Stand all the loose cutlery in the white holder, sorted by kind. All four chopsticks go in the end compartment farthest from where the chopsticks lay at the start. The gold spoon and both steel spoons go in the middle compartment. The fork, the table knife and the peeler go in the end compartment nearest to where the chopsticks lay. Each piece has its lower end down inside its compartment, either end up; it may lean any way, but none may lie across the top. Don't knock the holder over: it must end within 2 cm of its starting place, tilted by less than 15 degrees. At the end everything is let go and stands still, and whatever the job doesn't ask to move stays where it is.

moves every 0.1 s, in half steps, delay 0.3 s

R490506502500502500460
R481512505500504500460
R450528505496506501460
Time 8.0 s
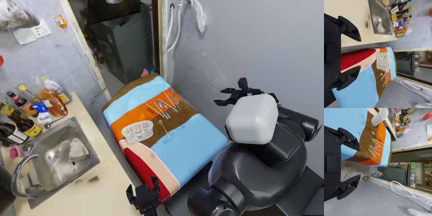C556 R591714416436557551562499578092e651706313 L476715289469560574593501538092e561675192

R430542508496510499460e470510513
R400554507494512499464e450514517
R388560507494514499474
R375562506494514499486
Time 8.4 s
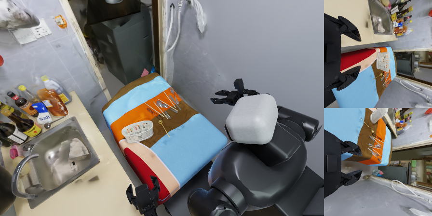C556 R586717418439558554566499575051e647707314 L476715289469560574593501538092e561675192

R373562506491516497495
R375562506491516495500
R378558509493516495500
R384554508491516495500
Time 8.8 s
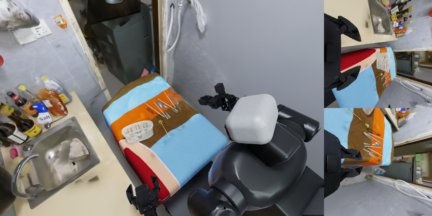C556 R565730421448562559575500566022e634709317 L476715289469560574593501538092e561675192

R388552507491518493500
R408540508493514493500
R423534503493510495500
R450522505497508496500
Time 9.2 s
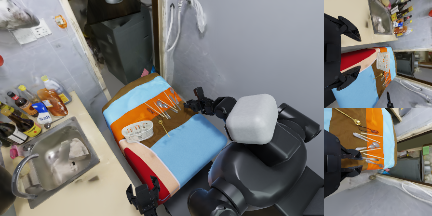C556 R542742423459567562583501555021e624709327 L476715289469560574593501538092e561675192

R465514500498504498500
R484506501
R494500501
hold
